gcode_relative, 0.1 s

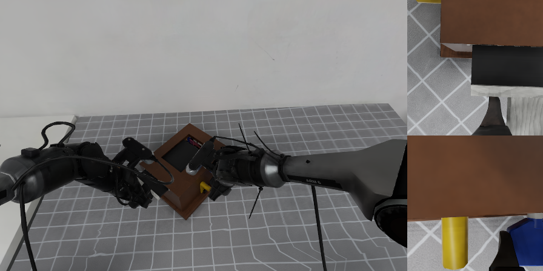R 334 -6 54, 42 0 -91, 71 -62 33, 39. L 271 206 99, 22 -20 -96, -65 -76 1, 45. Camera 11 38 597, 66 2 -75, 0 -100 -3

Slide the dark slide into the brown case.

T1 G91 G1 X0.0 Y0.0 Z0.0 A0.0 B0.0 C0.0 S0.0
T2 G91 G1 X1.8 Y-1.7 Z-0.1 A0.0 B0.0 C0.0 S45.4
